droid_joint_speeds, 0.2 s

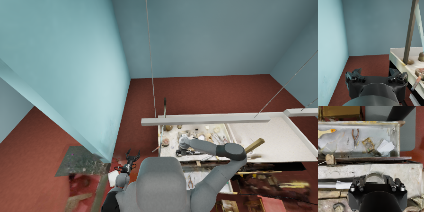R joints 45 36 -102 111 -19 28 -57, 381 -222 77, 0 1 -100, 1 100 1, 54. L joints 98 -73 -35 -129 -12 18 2, 419 216 165, 95 -15 -26, -16 -99 1, 89. Camera -40 -42 1300, 66 1 -75, -1 -100 -3

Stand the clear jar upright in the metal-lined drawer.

[0.09, 0.10, 0.05, -0.09, 0.17, 0.07, -0.07, 0.40, 0.00, 0.00, 0.00, 0.00, 0.00, 0.00, 0.00, 0.00]
